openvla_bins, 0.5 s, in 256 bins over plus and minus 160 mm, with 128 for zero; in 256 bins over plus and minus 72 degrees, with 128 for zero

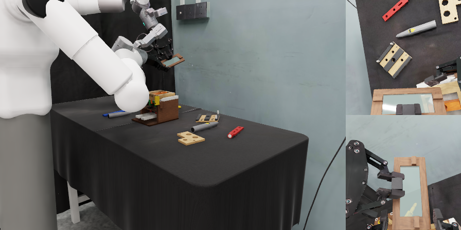R -43 -218 1217, 57 4 82, 60 67 -44, 60. L -19 -259 1238, 49 87 2, -81 46 -36, 16. Camera 360, -1 -97 -26

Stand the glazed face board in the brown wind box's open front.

101 124 89 128 125 125 72 126 130 128 130 130 129 0
